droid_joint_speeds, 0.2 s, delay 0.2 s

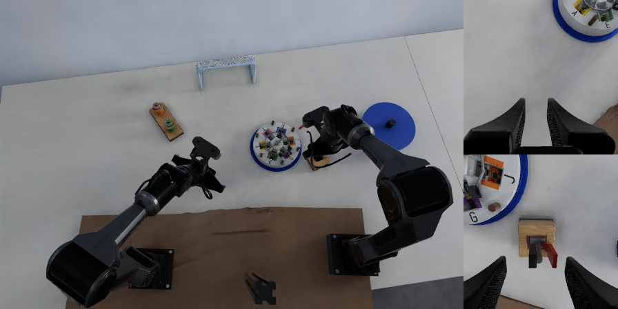R joints 12 98 -55 -2 50 -9, 289 -246 97, 1 -5 -100, 37 -93 5, 60. L joints -28 80 -41 -3 30 5, 249 108 108, 33 -27 -90, -62 -79 0, 24. Camera -11 44 991, 33 -1 -95, -7 -100 -1

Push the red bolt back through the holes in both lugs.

[-0.13, 0.49, -0.54, 0.07, 0.03, -0.38, 0.49, 0.31, -0.26, 0.08, 0.06, 0.15, -0.14, 0.76]
